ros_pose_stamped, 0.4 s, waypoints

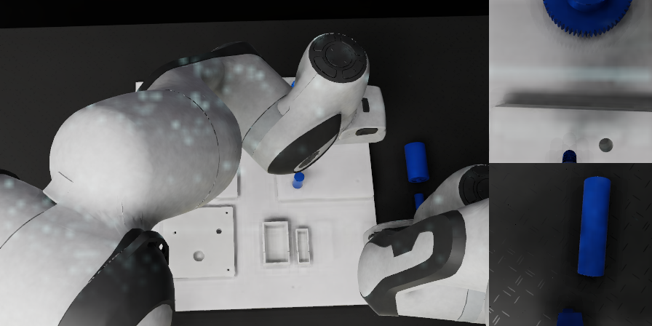R 337 -308 27, 0 0 -100, 6 -100 0, 30. L 497 -147 60, 0 1 -100, 1 -100 -1, 11. Camera 147 -23 1006, 32 -2 -95, -6 -100 0
right_pose: {position: {x: 0.3368, y: -0.3084, z: 0.0275}, orientation: {x: 1.000, y: 0.030, z: 0.001, w: 0.000}}
right_gripper: {position: 0.0301}
left_pose: {position: {x: 0.4968, y: -0.1467, z: 0.0598}, orientation: {x: -1.000, y: -0.006, z: 0.000, w: 0.006}}
left_gripper: {position: 0.0109}

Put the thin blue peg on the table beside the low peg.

right_pose: {position: {x: 0.3368, y: -0.3084, z: 0.0347}, orientation: {x: 1.000, y: 0.031, z: 0.001, w: 0.000}}
right_gripper: {position: 0.0296}
left_pose: {position: {x: 0.4454, y: -0.0114, z: 0.0725}, orientation: {x: -1.000, y: 0.000, z: 0.002, w: -0.001}}
left_gripper: {position: 0.0043}
